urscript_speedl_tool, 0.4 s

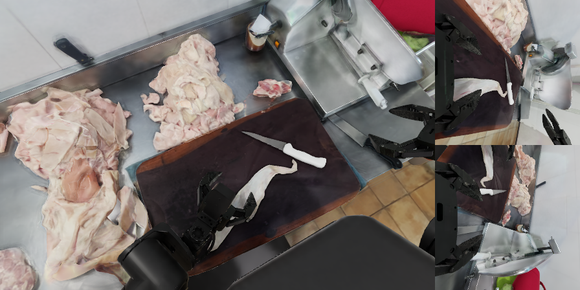R 412 622 299, -57 58 58, 70 -2 71, 95. L 60 727 166, 46 56 69, 82 2 -57, 95. Camera 807, 0 94 35, 100 0 0

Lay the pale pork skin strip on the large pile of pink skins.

speedl(in_tool([0.000, 0.000, 0.000, 0.00, 0.00, 0.00]), a=5) # right
rq_move(0) # right
speedl(in_tool([-0.074, 0.107, -0.007, -0.09, -0.15, -0.01]), a=5) # left
rq_move(0) # left
